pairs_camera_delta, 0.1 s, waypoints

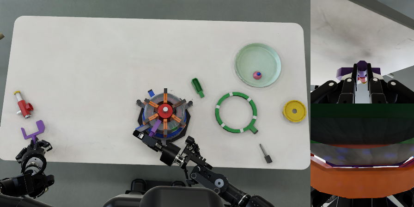R -64 110 1236, -85 -51 15, 4 22 97, 23. L -458 147 1312, -26 -40 88, -91 40 -9, 17. Camera 1358, 0 -21 -98

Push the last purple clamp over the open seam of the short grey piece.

R: position x=-1 y=+0 z=-1 rotation rx=-0.2 ry=+0.0 rz=+0.3 grip=-23 | L: position x=-1 y=+2 z=+0 rotation rx=-0.4 ry=-0.2 rz=+0.3 grip=-17
